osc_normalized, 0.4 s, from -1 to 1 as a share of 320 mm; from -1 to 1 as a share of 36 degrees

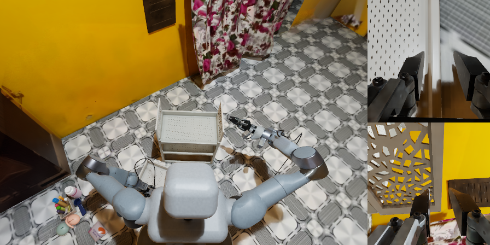R 557 -281 549, 53 85 0, 1 0 100, 23. L 174 203 59, -20 -54 -82, -94 35 0, 31. Camera -104 22 1591, 52 -1 -86, 1 -100 1

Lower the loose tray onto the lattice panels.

[0.000, 0.000, 0.000, 0.000, 0.000, 0.000, 0.51, -0.002, -0.001, -0.036, 0.000, 0.000, 0.000, 0.36]
